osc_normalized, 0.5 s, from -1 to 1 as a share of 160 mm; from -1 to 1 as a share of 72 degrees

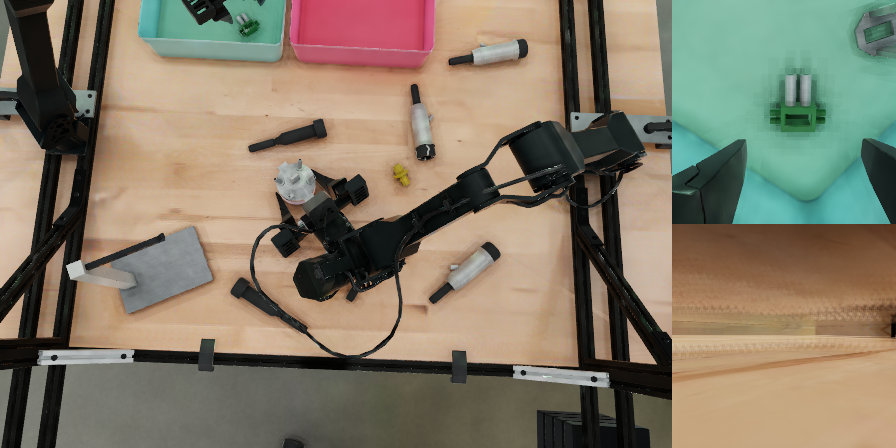R -77 54 27, 74 61 -28, -63 77 -1, 64. L 229 160 67, 0 0 -100, 61 -79 0, 56. Camera -309 -16 884, 20 0 -98, 4 -100 0

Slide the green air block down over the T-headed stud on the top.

[0.000, 0.000, 0.000, 0.000, 0.000, 0.000, 0.43, -0.001, 0.007, -0.159, -0.001, 0.003, 0.000, -0.30]
